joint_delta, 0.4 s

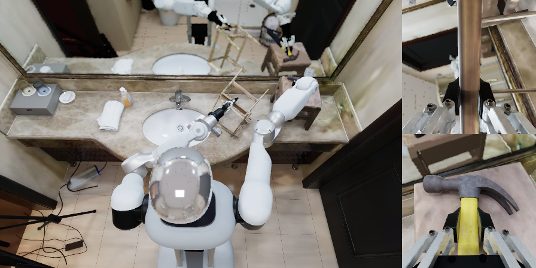R joints 22 76 109 28 -98 -39 -30, 800 -608 260, 67 -25 -70, -35 -94 1, 27. L joints 17 -76 30 -90 68 10 18, 627 -215 323, 72 -70 -5, 13 21 -97, 21. Camera -160 -36 1294, 50 1 -86, 2 -100 1

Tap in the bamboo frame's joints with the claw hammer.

R507502529496463510495473 L534498468522425514443479
